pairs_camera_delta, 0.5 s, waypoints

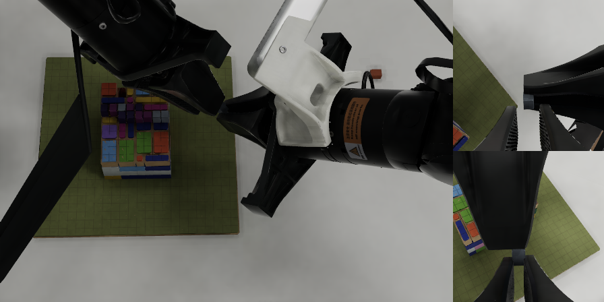R 9 -31 657, -69 -9 72, 43 -85 31, 6. L -21 -46 640, 58 52 63, 69 10 -72, 14. Camera 680, 4 -41 -91

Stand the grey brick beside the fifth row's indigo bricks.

R: grip=-5 | L: position x=+6 y=+5 z=+6 rotation rx=-0.3 ry=+0.1 rz=+0.2 grip=-1
